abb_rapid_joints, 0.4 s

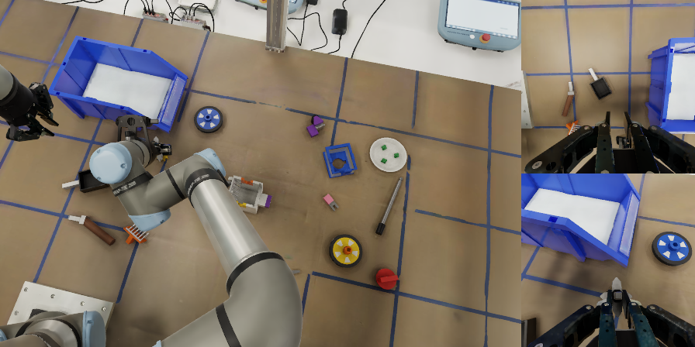R joints 134 -45 80 -151 -104 27, 550 249 81, 47 12 -87, 24 -97 -1, 18. L joints -69 -87 -105 -78 90 -68, 480 419 270, 1 0 -100, 100 -1 1, 23. Camera 256 -122 972, 30 7 -95, 22 -98 0
T_ROB_R: MoveAbsJ [133.5,-45.4,79.8,-151.0,-104.0,26.8], vmax, fine, tool0;
T_ROB_R: g_MoveTo 17.9;
T_ROB_L: MoveAbsJ [-68.8,-86.8,-104.7,-77.7,90.4,-68.1], vmax, fine, tool0;
T_ROB_L: g_MoveTo 22.5;

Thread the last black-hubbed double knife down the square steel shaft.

T_ROB_R: MoveAbsJ [133.5,-44.7,79.9,-151.6,-104.0,26.8], vmax, fine, tool0;
T_ROB_R: g_MoveTo 0.4;
T_ROB_L: g_MoveTo 22.4;
